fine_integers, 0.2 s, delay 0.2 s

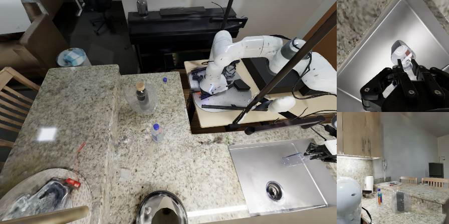R 623 417 27, 1 -3 -100, 75 67 -1, 27. Camera 683 -424 823, -49 8 -87, 13 99 1
62291,41743,2726,12737,28460,-411,2692

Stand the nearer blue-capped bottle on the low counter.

61211,42223,18588,12720,28772,32,0
